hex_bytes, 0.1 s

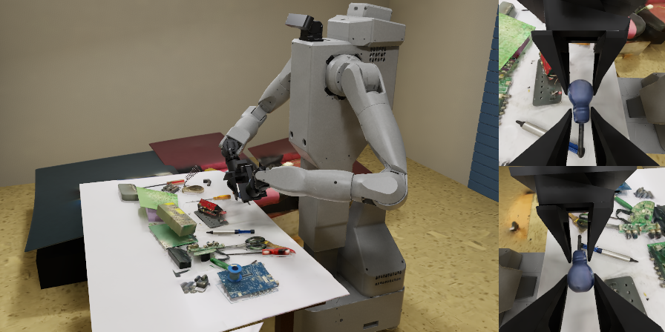R -29 765 1772, 26 67 -69, -94 1 -34, 37. L -13 766 1733, -29 66 69, 93 1 38, 26. Camera 888, 0 34 94, 100 0 0

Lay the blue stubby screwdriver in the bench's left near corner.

800800800800800800B3A800800800800800800DF3
